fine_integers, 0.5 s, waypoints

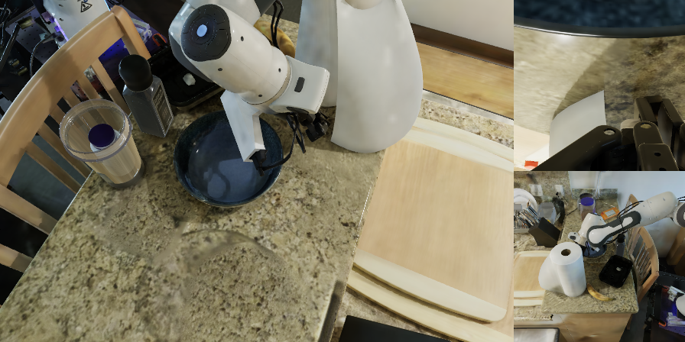R 742 69 29, 29 50 -81, -86 50 0, 12. Camera 916 -320 641, -29 33 -90, 75 66 0
74232,6890,2925,-12799,22322,4145,1153

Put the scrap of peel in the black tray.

68734,2053,7583,-11532,23874,3182,0
